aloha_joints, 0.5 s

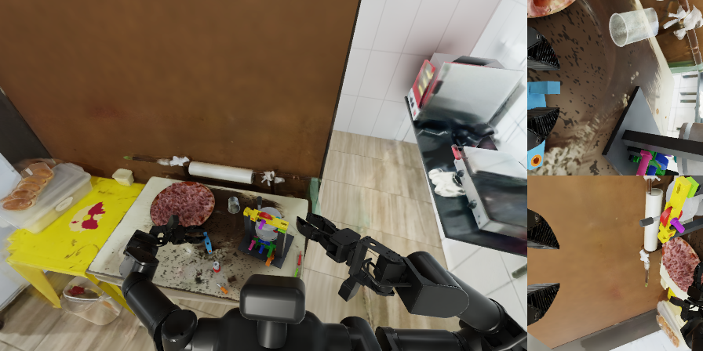R joints -154 -88 86 -145 1 -28 49, 280 -88 594, 71 65 -28, -55 76 34, 36. L joints 110 128 59 -40 86 -35 -62, 529 346 46, 35 -79 -50, -92 -40 0, 40. Camera -121 26 1207, 68 1 -73, 4 -100 2
[1.926, 2.241, 1.031, -0.701, 1.498, -0.614, -1.086, 0.38, -2.689, -1.543, 1.505, -2.530, 0.024, -0.488, 0.849, 0.35]

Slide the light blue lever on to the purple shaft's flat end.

[1.949, 2.266, 1.041, -0.664, 1.509, -0.620, -1.093, 0.38, -2.689, -1.543, 1.505, -2.530, 0.024, -0.488, 0.849, 0.35]
